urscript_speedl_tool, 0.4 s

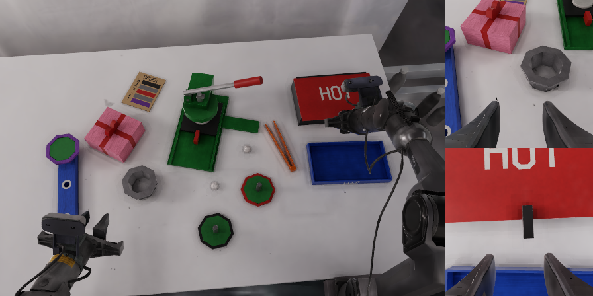R 312 763 426, -3 90 43, 100 0 7, 37. L -266 720 173, 9 59 80, 99 3 -13, 32. Camera 860, 0 91 42, 100 0 0

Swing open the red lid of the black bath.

speedl(in_tool([0.017, 0.008, 0.100, 0.02, -0.04, -0.02]), a=5) # right
rq_move(166) # right
speedl(in_tool([0.042, 0.066, 0.099, -0.17, -0.56, 0.08]), a=5) # left
rq_move(177) # left
